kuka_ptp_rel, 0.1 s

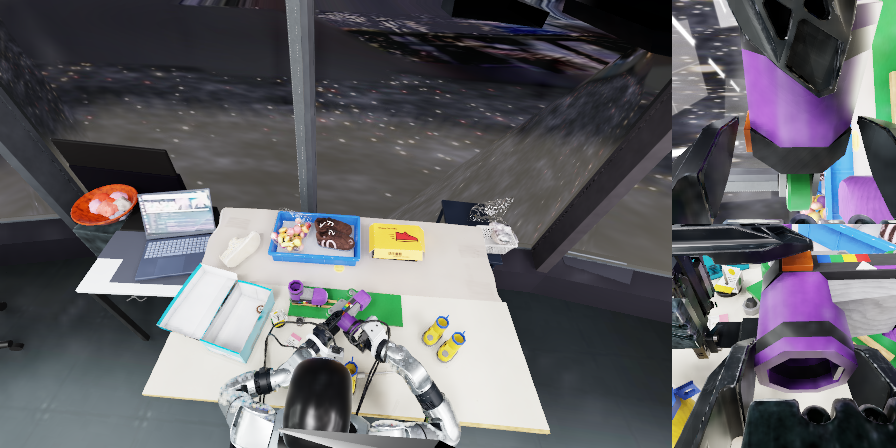R joints -26 -53 8 -36 62 49 10, 297 -56 145, 58 72 -38, 78 -63 -1, 50. L joints -33 39 -56 -30 55 33 -12, 322 -15 145, 81 -59 -2, -2 1 -100, 69. Camera -85 -15 1019, 67 5 -74, 11 -99 3

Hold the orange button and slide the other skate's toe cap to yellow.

R: PTP_REL {A1 -0.03, A2 -0.05, A3 0.01, A4 0.31, A5 -0.23, A6 -0.09, A7 0.67}
R: GRIP(9.3)
L: PTP_REL {A1 0.05, A2 -0.02, A3 -0.01, A4 -0.04, A5 0.09, A6 -0.08, A7 0.35}
L: GRIP(29.7)
